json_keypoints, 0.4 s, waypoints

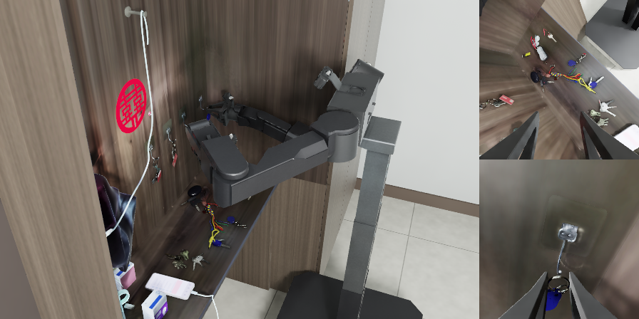R 621 -252 312, 100 2 0, 1 -97 26, 22. L 397 203 388, 2 -56 -83, -66 62 -43, 45. Camera -212 1463 1355, 31 -76 -56, -93 -38 0
{"right": {"points": [501.1, -253.6, 311.6, 620.7, -231.3, 306.6, 621.4, -272.1, 317.4]}, "left": {"points": [395.0, 270.1, 487.6, 375.7, 222.6, 374.4, 418.3, 182.9, 402.2]}}

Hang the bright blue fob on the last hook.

{"right": {"points": [504.3, -253.1, 310.9, 624.2, -242.0, 310.5, 624.3, -261.3, 315.7]}, "left": {"points": [395.0, 270.1, 487.6, 375.2, 223.1, 374.1, 418.8, 182.4, 402.6]}}
